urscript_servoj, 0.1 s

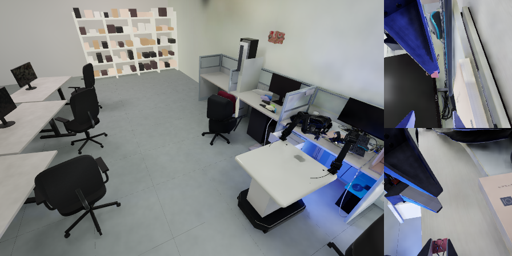R joints 22 111 66 5 -52 -33, 389 -15 422, 15 90 -40, 98 -18 -2, 15. L joints -25 111 36 70 26 100, 388 45 425, 63 -77 -10, 1 14 -99, 36. Camera -1858 -800 1719, 38 74 -55, 89 -45 0
servoj([0.3895, 1.9376, 1.1466, 0.0856, -0.9064, -0.5829]) # right
rq_move(211) # right
servoj([-0.4329, 1.9314, 0.6291, 1.2146, 0.4554, 1.7452]) # left
rq_move(151) # left

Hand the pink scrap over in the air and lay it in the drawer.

servoj([0.3920, 1.9417, 1.1502, 0.1016, -0.9195, -0.5791]) # right
rq_move(254) # right
servoj([-0.4496, 1.9502, 0.6544, 1.2088, 0.4360, 1.7408]) # left
rq_move(153) # left
